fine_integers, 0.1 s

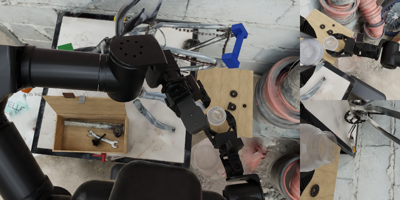R 347 -235 53, 92 28 -25, 29 -96 -1, 76. L 298 -106 340, -13 -42 -90, -50 81 -31, 51. Camera 155 13 1051, 22 2 -98, 9 -100 0
34652,-23496,5274,-23270,-3416,-17915,7597,29845,-10596,33999,7022,-27612,5665,5113

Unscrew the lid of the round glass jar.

34641,-23486,3990,-23297,-3418,-17845,3446,29828,-10588,33986,7018,-27610,5657,1002
